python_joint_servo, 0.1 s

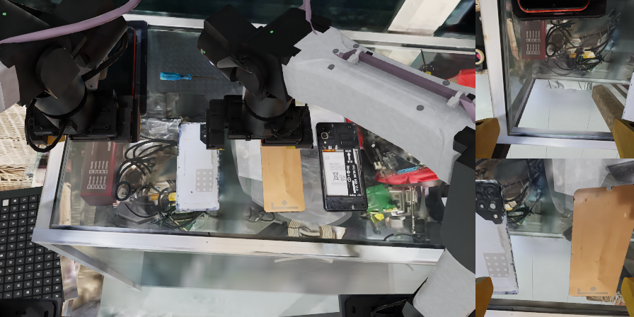R joints 42 109 82 -64 0 41, 259 -75 78, -1 0 -100, 2 -100 0, 93. L joints -32 91 70 -64 -1 -33, 254 157 116, 8 -2 -100, 2 -100 3, 81. Camera 2 1 707, 34 -7 -94, -2 -100 7
right.servo_j([0.734, 1.901, 1.439, -1.121, 0.005, 0.717])
right.gripper.move(0.093)
left.servo_j([-0.557, 1.591, 1.224, -1.121, -0.020, -0.580])
left.gripper.move(0.081)

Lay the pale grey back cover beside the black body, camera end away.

right.servo_j([0.818, 2.020, 1.558, -1.151, -0.003, 0.832])
right.gripper.move(0.094)
left.servo_j([-0.413, 1.466, 1.199, -1.160, -0.052, -0.412])
